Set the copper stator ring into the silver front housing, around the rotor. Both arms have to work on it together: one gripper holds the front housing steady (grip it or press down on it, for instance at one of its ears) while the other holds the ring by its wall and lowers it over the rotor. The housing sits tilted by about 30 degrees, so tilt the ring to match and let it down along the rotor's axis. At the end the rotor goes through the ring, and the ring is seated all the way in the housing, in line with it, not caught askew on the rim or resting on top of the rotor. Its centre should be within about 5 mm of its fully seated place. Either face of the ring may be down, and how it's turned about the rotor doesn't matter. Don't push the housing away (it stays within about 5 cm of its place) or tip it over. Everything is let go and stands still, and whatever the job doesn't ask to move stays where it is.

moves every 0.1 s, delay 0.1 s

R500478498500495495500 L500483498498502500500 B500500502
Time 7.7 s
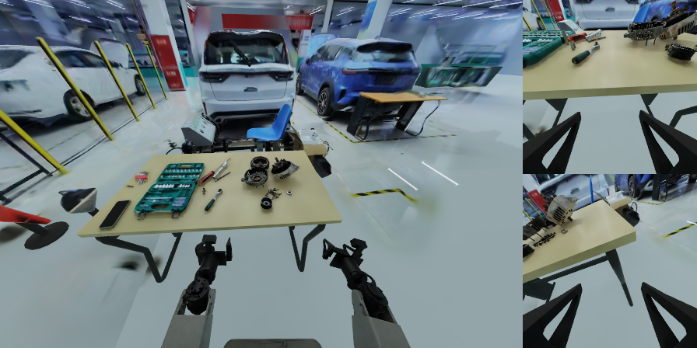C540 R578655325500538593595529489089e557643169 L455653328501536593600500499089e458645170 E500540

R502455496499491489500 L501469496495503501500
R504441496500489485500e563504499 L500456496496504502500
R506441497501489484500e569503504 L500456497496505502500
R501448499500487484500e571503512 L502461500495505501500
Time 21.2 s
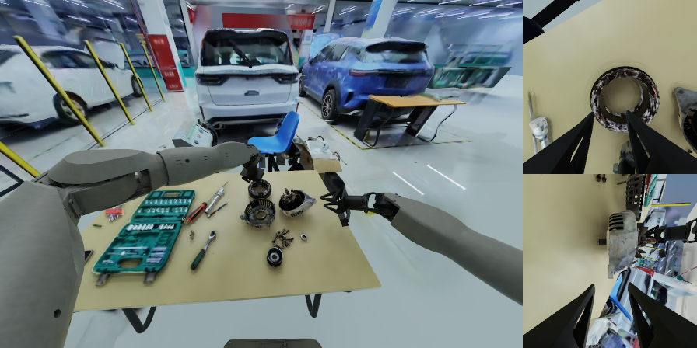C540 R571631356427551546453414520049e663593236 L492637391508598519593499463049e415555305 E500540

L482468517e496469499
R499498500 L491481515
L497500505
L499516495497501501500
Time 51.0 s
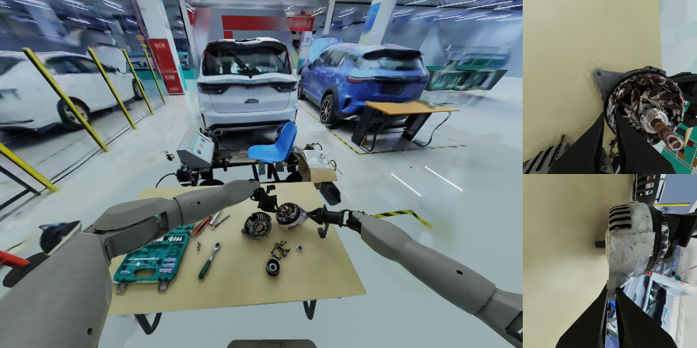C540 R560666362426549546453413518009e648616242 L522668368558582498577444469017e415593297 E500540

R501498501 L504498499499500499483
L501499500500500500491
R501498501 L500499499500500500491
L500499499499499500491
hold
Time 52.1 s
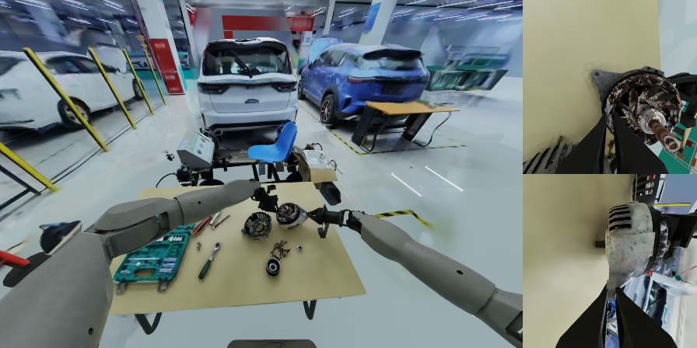C540 R560666362426549546453413518009e648616242 L523668368559580498576443469010e416594297 E500540

L500495500498500496491
L499494500498500497491
L499492500
L499491500499500499491
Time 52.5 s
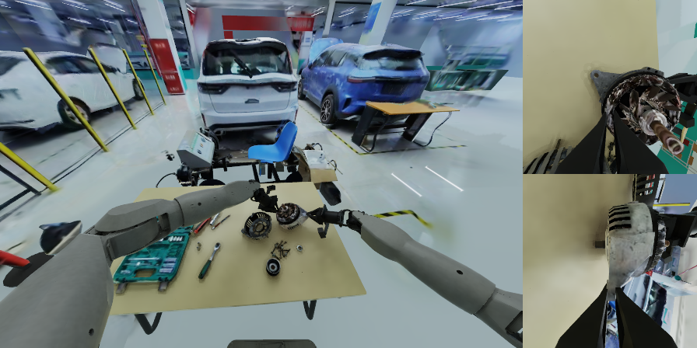C540 R560666362426549546453413518010e648616242 L523668368561580498575442470010e416595296 E500540

L498490500500500500491
L498491501
L497491502
L497491502
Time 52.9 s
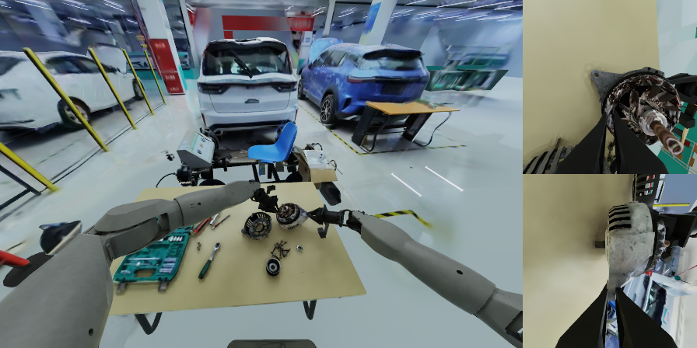C540 R560666362426549546454413518010e648616242 L523668368560580498576442470010e415594296 E500540

L498491502
L498491502
L498491502
L498491502
L498491502
L499494501
L500496501500500501491
L501498500
L503499499500501501491
L503501499
L503502499
L504500499
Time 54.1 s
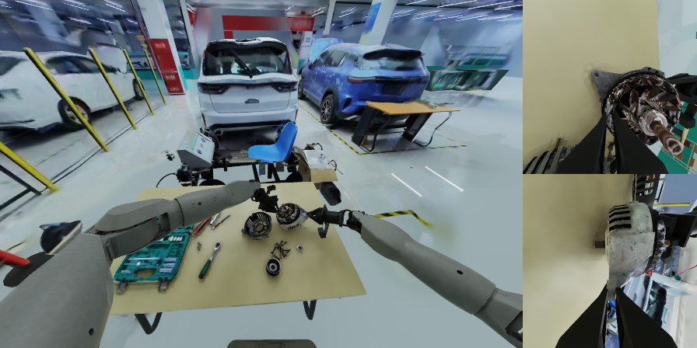C540 R560666362426549546454413518010e648616242 L523668368560580498576443470010e416594297 E500540

L503500498
L503499498
L503500498
L503500499
L503499499
L503499499
L503499499
L502499499501500501514
R499499500 L502499498501500501509
R499499500 L501500499500500501507
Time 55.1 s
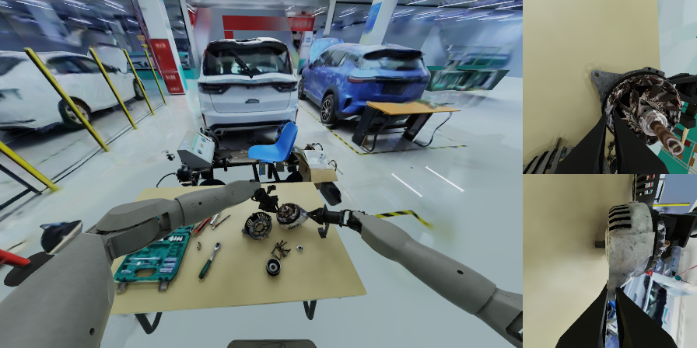C540 R560666362426549546454413518010e648616242 L522669368558581499577444470018e416594297 E500540

R499498500 L502499499
R499498500 L499500500
L496501500
L495498500
R499498500 L493496501
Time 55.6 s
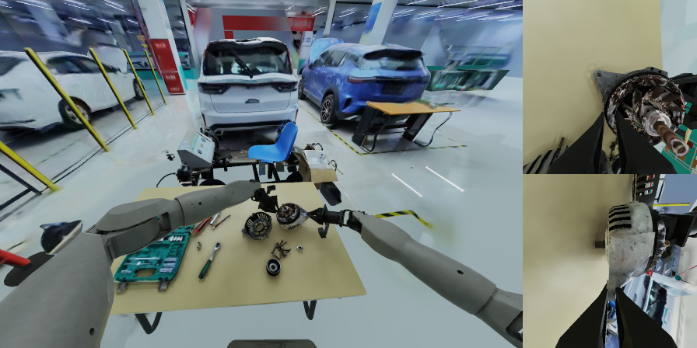C540 R560666362426549546454413518010e648616242 L522669368558581498577444469018e416594297 E500540

L491493502
L491491502
L491492503
L490489503
L488485504
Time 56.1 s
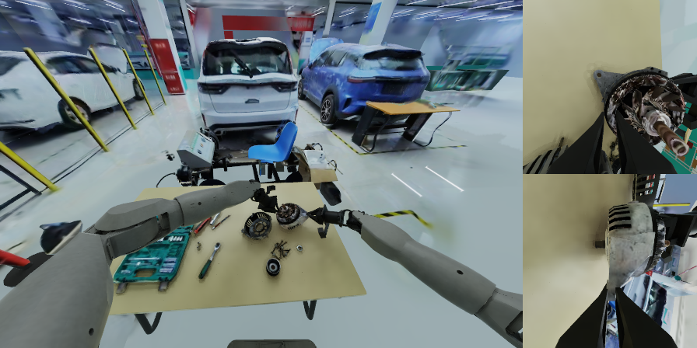C540 R560666362426549546453413518010e648616242 L522669368558581499577444469018e415594297 E500540

L489486503
L488484505
L500500500
R501499500 L500500500
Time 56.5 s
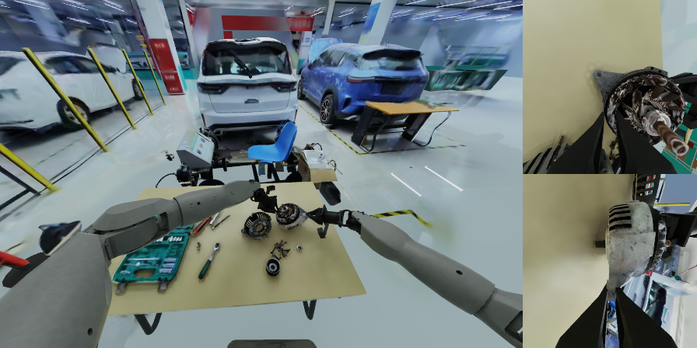C540 R559666362426549546453413518009e648616242 L522669368558582499578445470018e415594297 E500540

R501499500 L500497500
L498497500
L498497500
L499496500500500500482
L500496500500500500482
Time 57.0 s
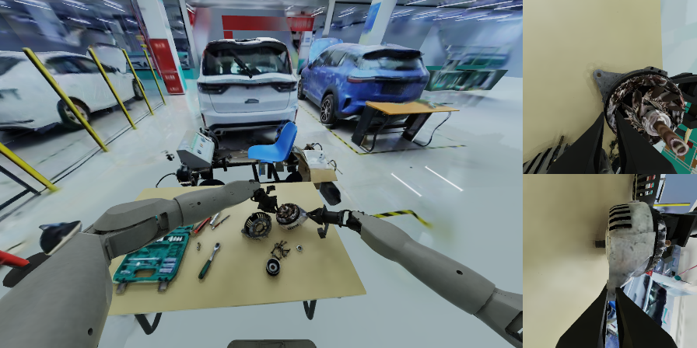C540 R559666362426549546453413518009e648616242 L523668367559581498577443470010e415594297 E500540

L499497500500500501491
L499497501500500501491
L497495502500500500491
L495492504
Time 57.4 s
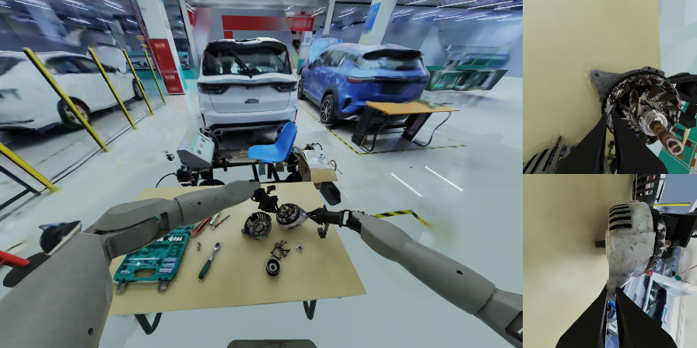C540 R559666362426549546453413518009e648616242 L523668367559581498577444469010e416594297 E500540

L496491506502502500491
L497490507503505499491
L498490508504507499491
L498489509504507499491
L499489510505507498491
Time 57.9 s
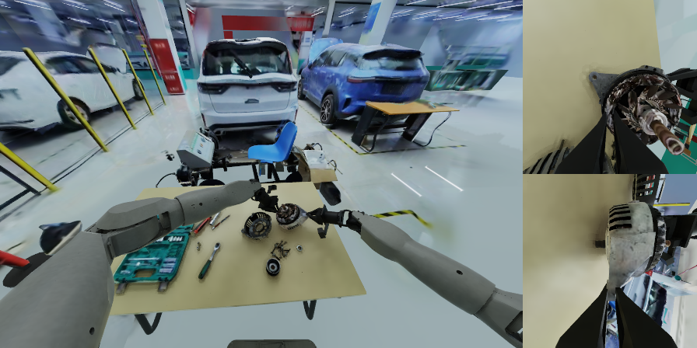C540 R559666362426549546454413518009e648616242 L523668368559580497573444461010e416593297 E500540

L499489510505507498491
L499489509504506498491e502486507
L500489509504505499491e502485507
L499488508503503499491
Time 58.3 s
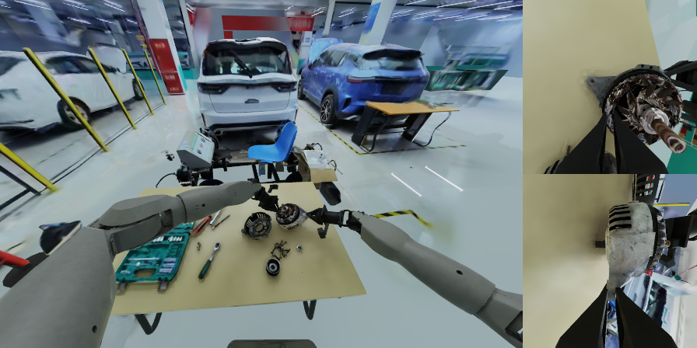C540 R559666362426549546454413518009e648616242 L523668369561579495568445452010e417592299 E500540

R501498500 L499488507
L499489507
L499489506
L498489506
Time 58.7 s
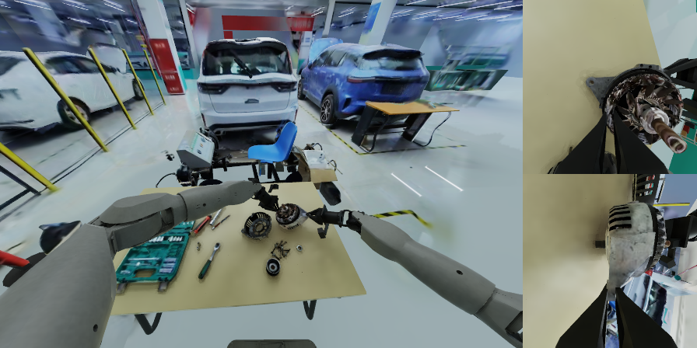C540 R559666362426549546454413518009e648616242 L523668369561579495567445451010e418591299 E500540

L499489506
L498490506
L498490506
L500492505500498500491
L501494505499497500491
L500494505499497500514
L500494503499498499508
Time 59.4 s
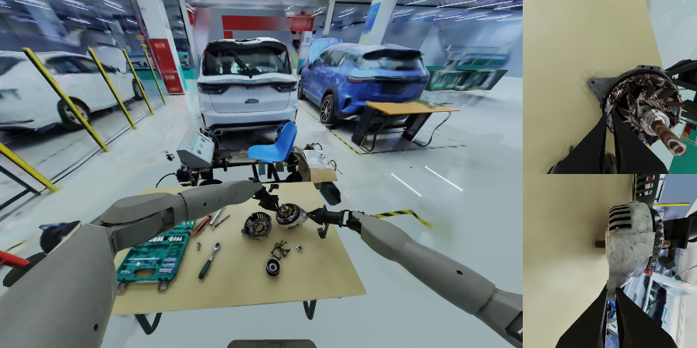C540 R559666362426549546454413518009e648616242 L523668370559580495569446452011e418591300 E500540

L499495503500499499506
L500494502
L497494503
L495495504
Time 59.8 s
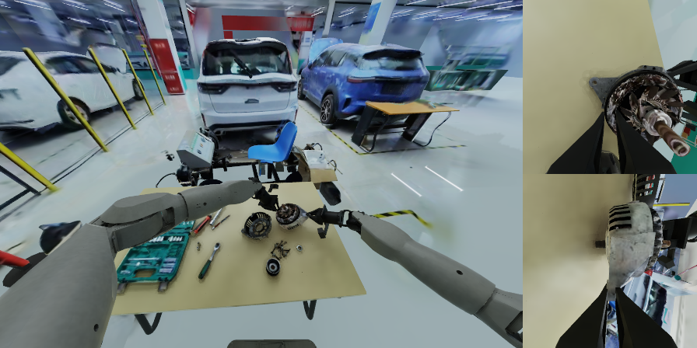C540 R560666362426549546454413518009e648616242 L523669370559581495569446452017e418591299 E500540

L493493505
L491490506
L490488507
L491494502
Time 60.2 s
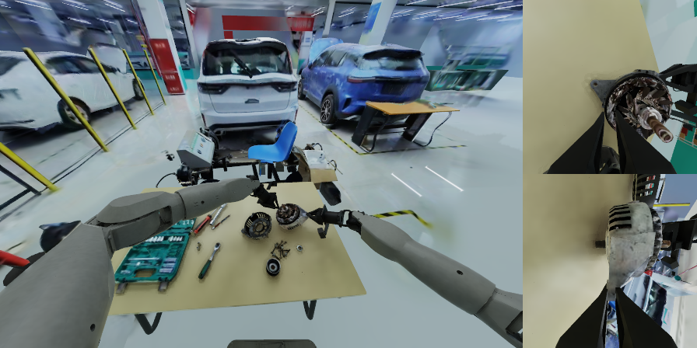C540 R560666362426549546453413518009e648616242 L521662374562579498568445452017e417589299 E500540

L493500496
L493503493
L493501495
L493500497
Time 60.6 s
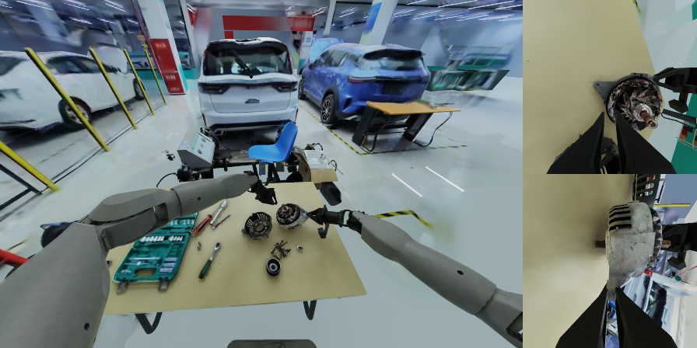C540 R560666362426549546453413518009e648616242 L519660375562579497568445452017e415587299 E500540

L493500497
R499498500 L493500496
L495503495
L497506495
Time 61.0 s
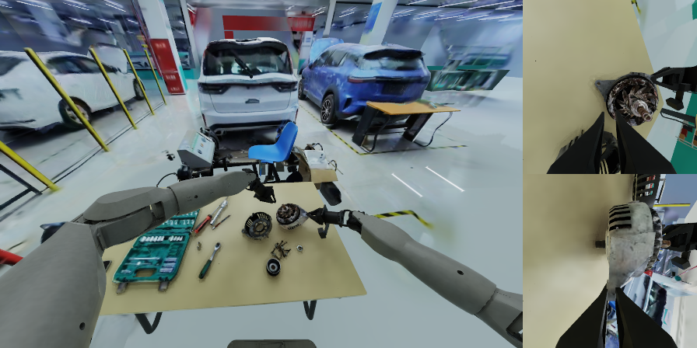C540 R560666362426549546453413518009e648616242 L517657375562579497568445452017e414586299 E500540

L498509495
L499509494
L498509494
L498509494
L499506496
L499505496
L499503497
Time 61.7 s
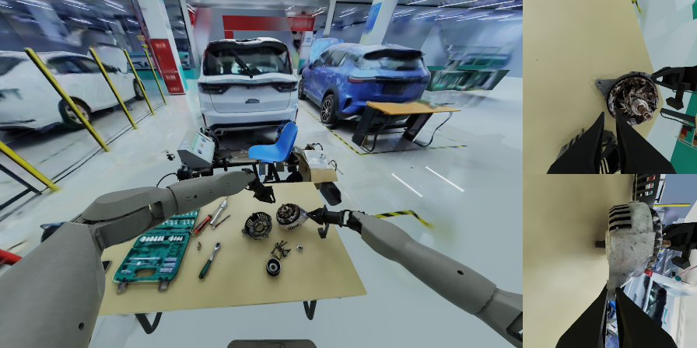C540 R560666362426549546453413518009e648616242 L517658375561579496568445453017e413586299 E500540

hold
hold
hold
hold
L500498500
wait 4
L504500501502504499500
L507500503505509498500
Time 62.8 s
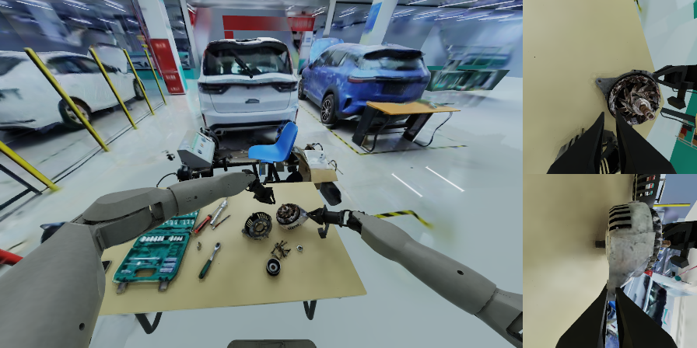C540 R560666362426549546453413518009e648616242 L517659374561579496568445451017e414586299 E500540

L509501504506510497493
L510498506506510497493
L510498506506510497494
L509498508507510497500
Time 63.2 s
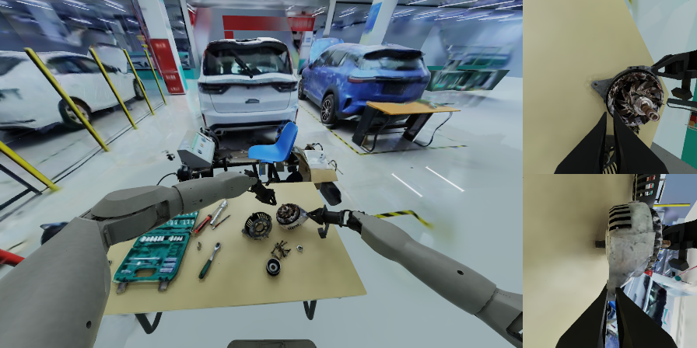C540 R560666362426549546453413518009e648616242 L520661375563577492557447437008e417585301 E500540

L510498506506510497500
L509499506506510498500e513506503
L509500505506509498495e511511500
L509503502504507497495
